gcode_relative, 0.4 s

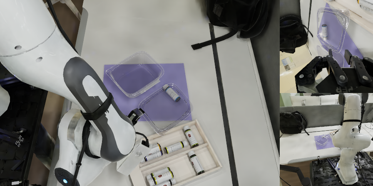R 507 -48 91, 44 73 -52, -50 -29 -82, 38. Camera 525 -445 878, -1 53 -85, 100 2 0

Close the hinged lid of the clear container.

G91 G1 X10.4 Y17.5 Z-15.6 A0.0 B0.0 C0.0 S37.6
